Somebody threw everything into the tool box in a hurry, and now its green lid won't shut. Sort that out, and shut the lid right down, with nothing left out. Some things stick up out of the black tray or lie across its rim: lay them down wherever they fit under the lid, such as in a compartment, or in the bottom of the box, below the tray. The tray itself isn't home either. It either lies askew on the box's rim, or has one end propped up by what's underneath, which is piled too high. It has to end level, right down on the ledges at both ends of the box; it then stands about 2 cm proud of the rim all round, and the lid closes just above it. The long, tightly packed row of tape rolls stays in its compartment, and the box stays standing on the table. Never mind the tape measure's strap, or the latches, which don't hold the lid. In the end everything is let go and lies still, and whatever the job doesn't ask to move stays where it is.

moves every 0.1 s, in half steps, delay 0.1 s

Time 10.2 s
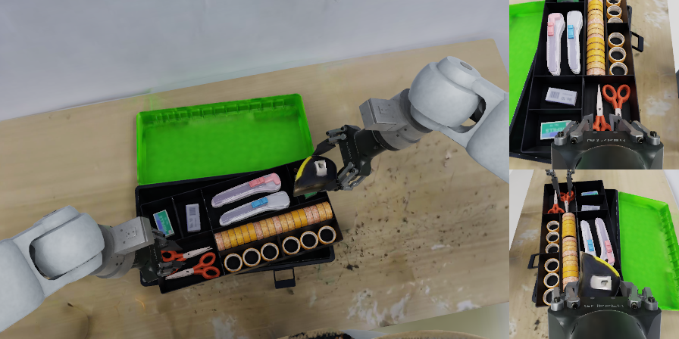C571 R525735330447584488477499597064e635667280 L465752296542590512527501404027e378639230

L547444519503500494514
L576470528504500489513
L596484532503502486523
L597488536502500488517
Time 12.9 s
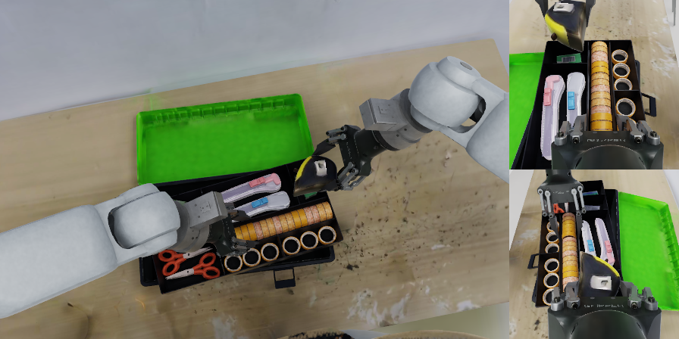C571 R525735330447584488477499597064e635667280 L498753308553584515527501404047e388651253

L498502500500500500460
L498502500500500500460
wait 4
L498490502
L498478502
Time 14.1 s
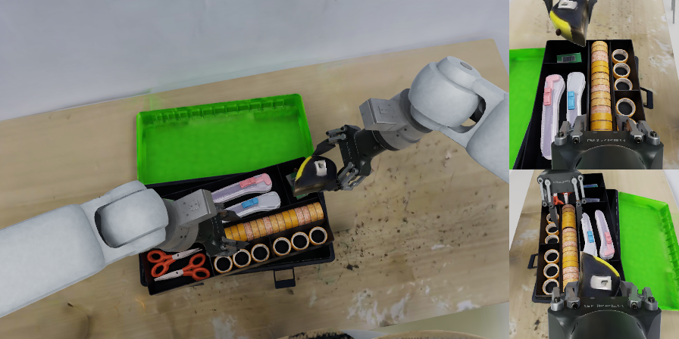C571 R525735330447584488477499597064e635667280 L492750307552584514526500404047e385647249

L411490496502506498490
L401492494502506498490
L397494497502504498490
L399492498502504498490
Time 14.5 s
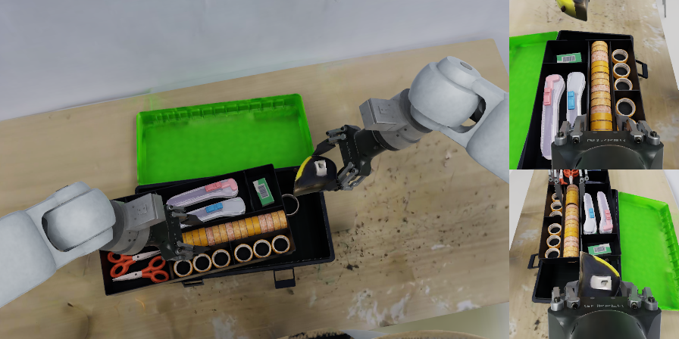C571 R525735330447584488477499597064e635667280 L473749304553584512521500402047e379638239

L397492497502506498490
L396492499504506499490e489488439
L398494501504504499490e492494446
L400494500502504498490
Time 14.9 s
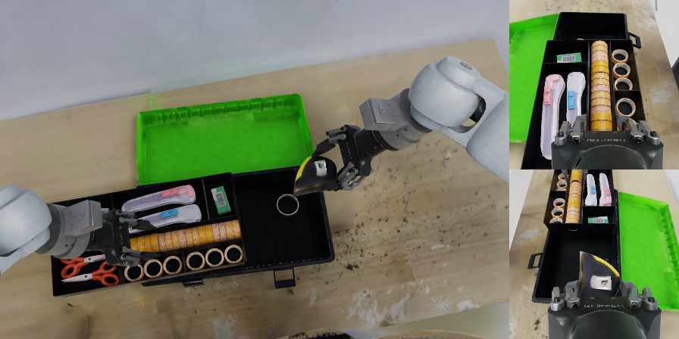C571 R525735330447584488477499597064e635667280 L451749301554584509516501401047e376633227

L414492502
L424492506504502501490
L446490508
L461490511502502498490
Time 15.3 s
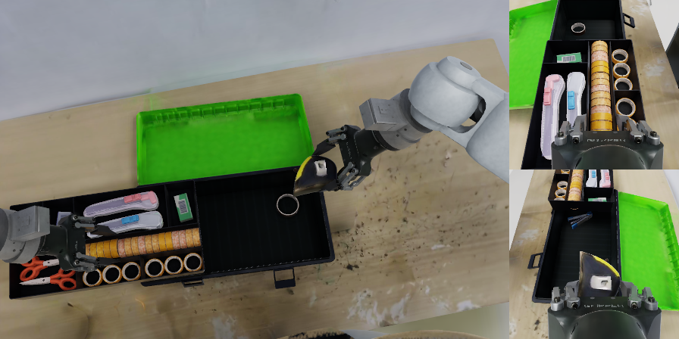C571 R525735330447584488477499597064e635667280 L432749299554584508513501401047e376631221

L474490509
L477490512
L490488512
L497490514
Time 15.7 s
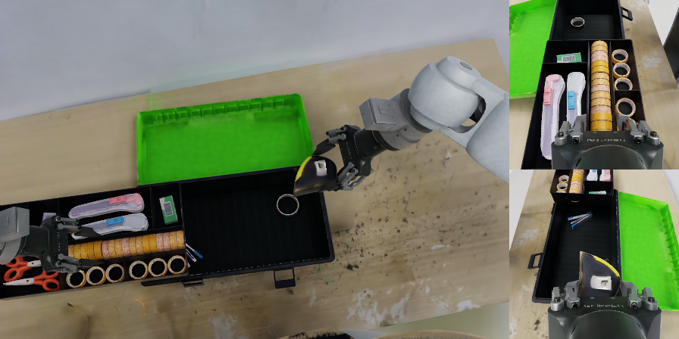C571 R525735330447584488477499597064e635667280 L427750298554584507512500401047e375631220

L505488515
L508488514
L508488514
L508488514
L506492509
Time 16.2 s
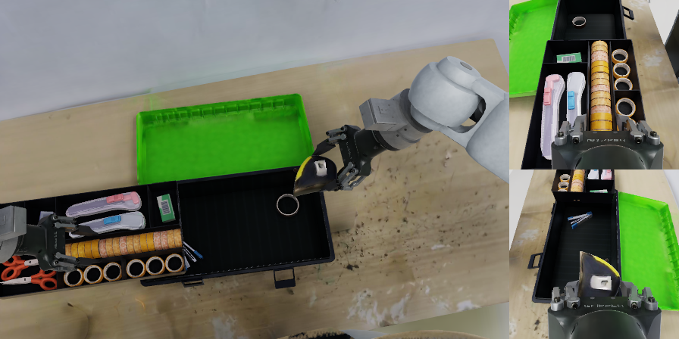C571 R525735330447584488477499597064e635667280 L427749299554584507512501401047e375631220

L506496503
L504498503
hold
hold
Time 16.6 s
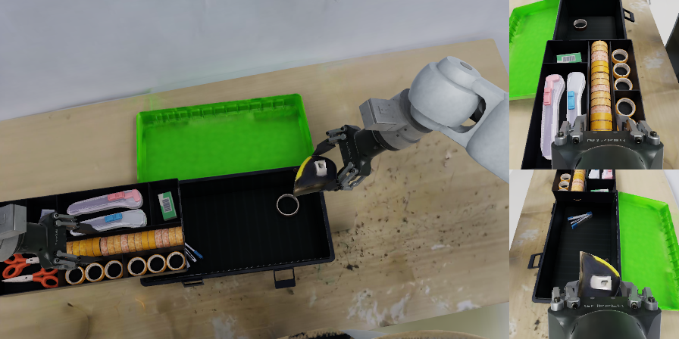C571 R525735330447584488477499597064e634668280 L427748300555583508512501401047e375631220

hold
R483508493
R466516484
R434530463500502500490
R411540453
R397544440498502502490
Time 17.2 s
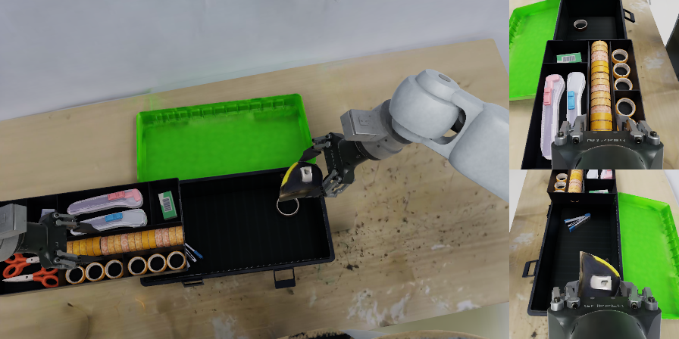C571 R514741325447584490480498598064e628674281 L428748300555583508512501401047e375631220

R396544444
R404552446498502502490
R413562451
R439580466e434570461
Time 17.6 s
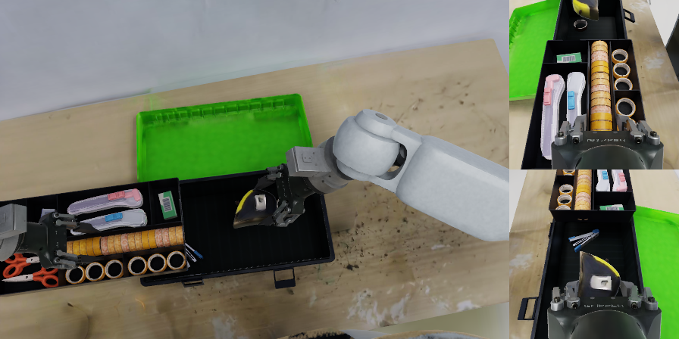C571 R496750316445583491481498598064e618684280 L428748300555583508512501401047e375631220

R454588475e437566454
R465580481
R479574492
R491560496
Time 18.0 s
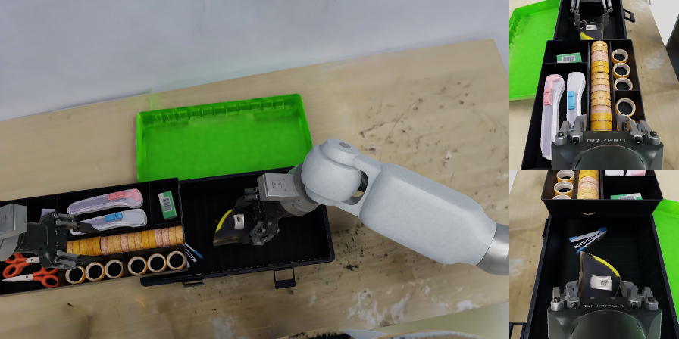C571 R487766312446584491481499598064e607695275 L428748300555583508512501401047e375631220

R497548493
R500536498
R500528498e489512482
R498516498e493510484
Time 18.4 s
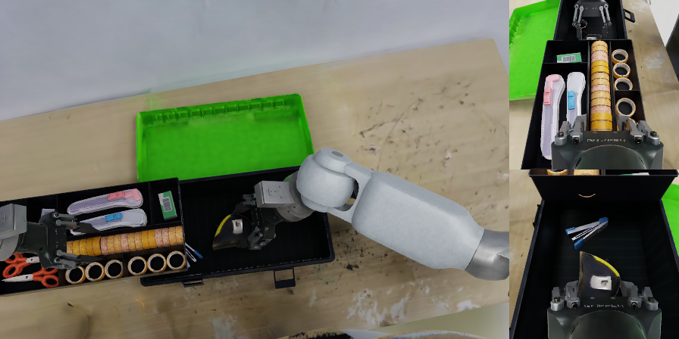C571 R487775312446584491481499598064e604697273 L428748300555583508512501401047e375631220

R496506497
R498502498
hold
R498502498500502500514
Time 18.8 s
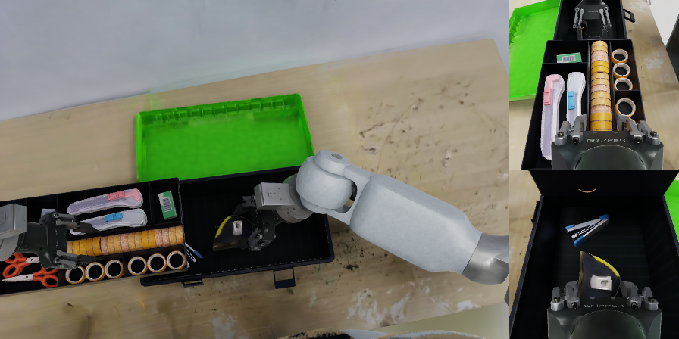C571 R487776312446584491481499598064e604698272 L428748300555583508512501401047e375631220

R498502498500502500513
R498502498500500500511
R502500502
hold
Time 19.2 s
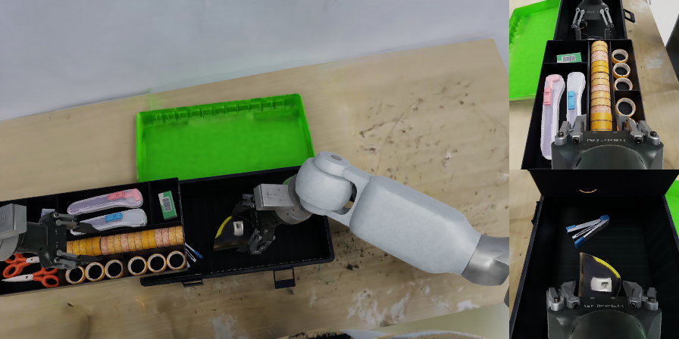C571 R486776311446584491482499598076e604698271 L428748300555583508512501401047e375631220

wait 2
R508490501
R516478503
R533448506
R546424506
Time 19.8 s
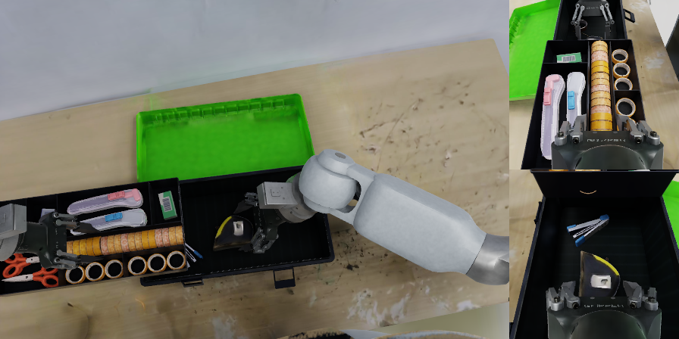C571 R490771311447584490482500598076e608696271 L428748300555583508512501401047e375631220

R559402513e559470491
R567390514e561466489
R577394522501502504500
R585400526
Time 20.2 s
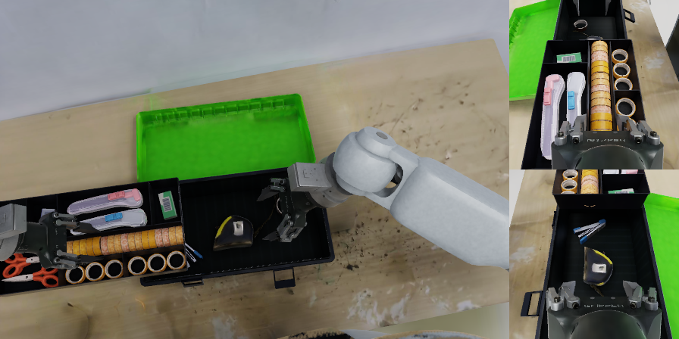C571 R502753314446584490482500598076e618690270 L428748300555583508512501401047e375631220

R599420535502500502490
R604430542503500507490
R609446547501502504486
R607454546499502504491
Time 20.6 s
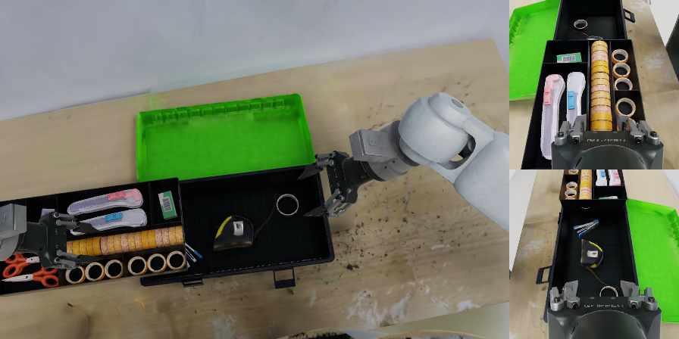C571 R522737321442581490482499598066e633677268 L428748300555583508512501401047e375631220

R594462544499502504489
R586470540500502502493
R566476528500500502493
R553480524
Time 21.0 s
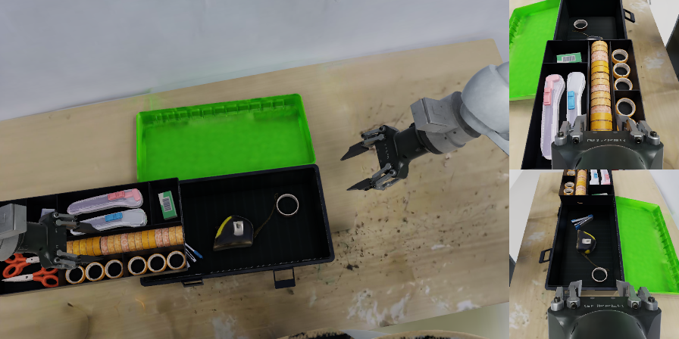C571 R539729329440579490482499598055e641667265 L428748300555583508512501401047e375631220

R534488514500502502500
R523492510
R512498502e510480502
R504498501e508484503
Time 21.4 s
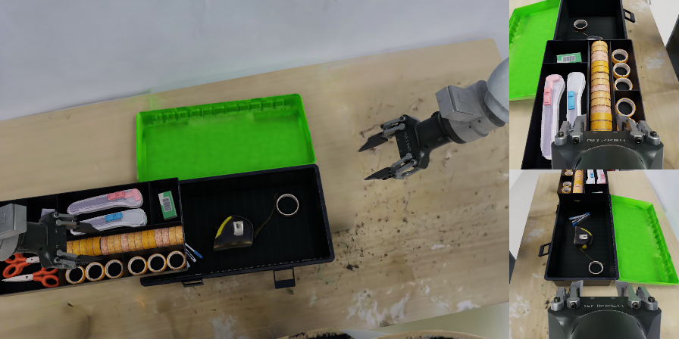C571 R546726331439578490483499599052e644663264 L428748300555583508512502401047e375631220

L512500502
L526500505
L554498506502502500490
L572496507
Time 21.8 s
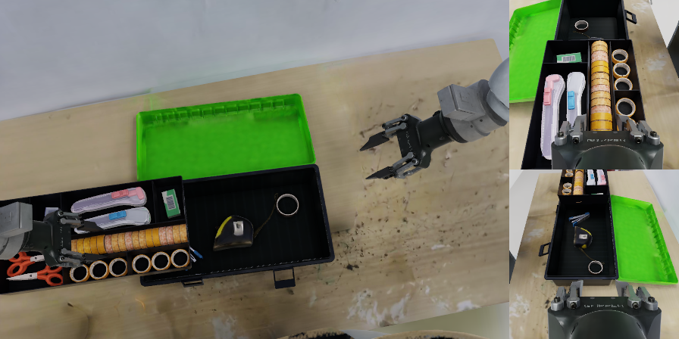C571 R546726331439579490483499599052e645662264 L431748301554584509513502401047e376631221

L594496507502502498490
Re507484505 L606498511
Re507482507 L614496509502502498490
R504502499 L614496509e510538532
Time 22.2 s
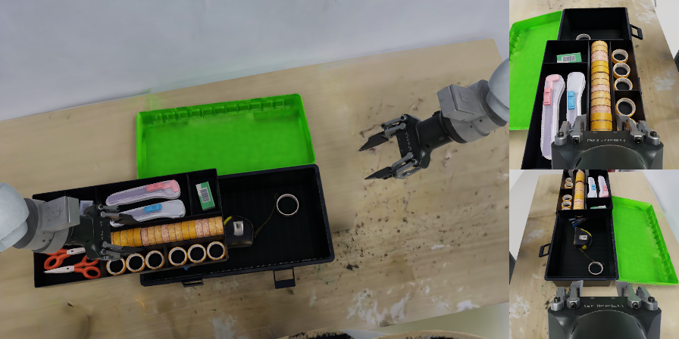C571 R546726331439578490483499599052e645660265 L449748304554584511513504401047e376634227

L612496509502502500490e514546535
L612496511
L608494510504504499490
L602496507
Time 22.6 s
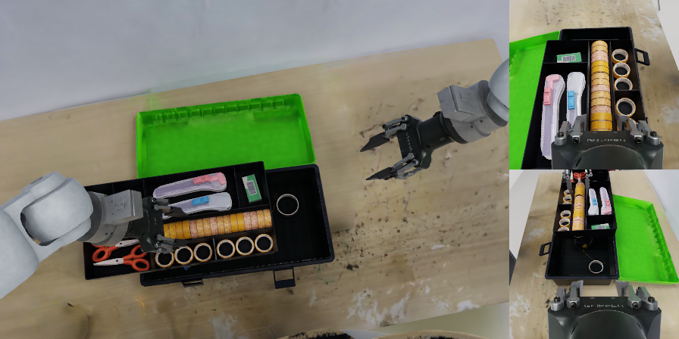C571 R546726331439579490483499599052e645660265 L471747308553584512513506401047e379642236

L589500504
L579500504502502500490
Re503488507 L560500503504500501490e520536522
Re505486507 L551500499e516532515
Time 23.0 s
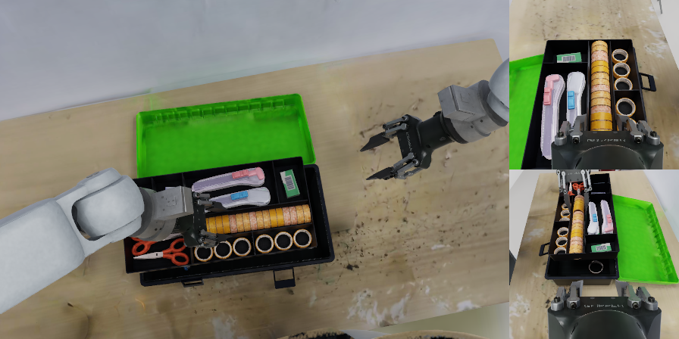C571 R546726331439578490483499599052e646659265 L488747310553583514512508401047e384648245

L533502498502502498490
L522500500
L510502500
L504500499
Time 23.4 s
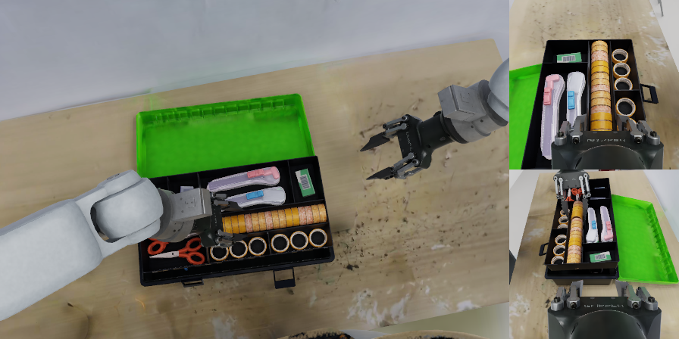C571 R546726331439579490483499599052e646658266 L494747311554583514512509401047e386652247

hold
hold
hold
hold
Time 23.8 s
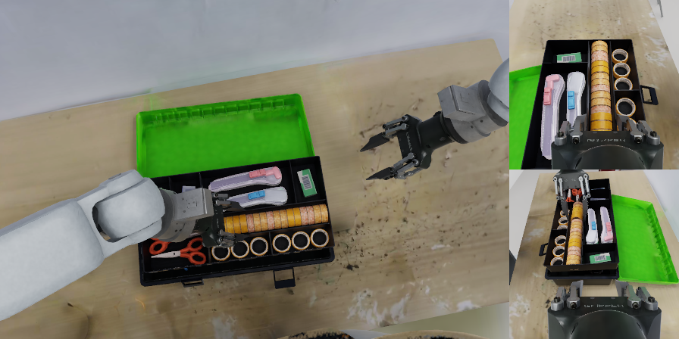C571 R546726331439579490483499599052e646658265 L495747311554583514512509401047e386653247

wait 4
R491508515500514498500 L498506498
R484518530498528498500 L499512496498500498490
R473528538496544497493 L497514493
R468536551496556497493 L493516495498500498490
R462538550496558497492 L493516493
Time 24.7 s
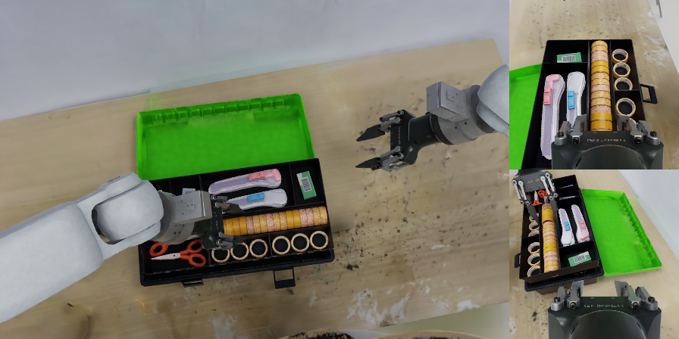C571 R544731340441580506510500600048e645660266 L494749310555582514512509401047e386653247

R462538552496558497495 L491514492
R466540551495556495494 L495516493
R483548560496564489500e485446595 L496518497498500502490
R480554561494568489494e459504580 L498520498493500503490e507498520
